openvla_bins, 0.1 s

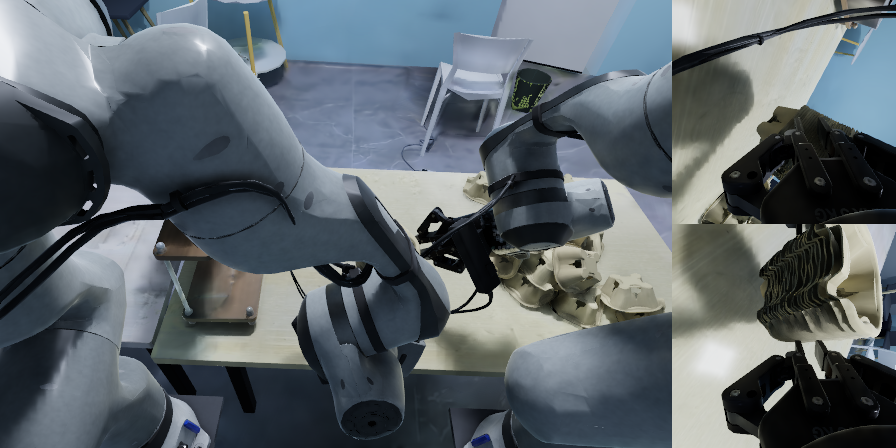R 160 49 822, -67 23 71, -46 -88 -15, 20. L 49 112 775, 2 -32 95, -38 -88 -29, 23. Camera 780, 3 -67 -74

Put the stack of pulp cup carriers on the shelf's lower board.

108 125 131 128 120 118 58 113 128 127 127 115 116 66
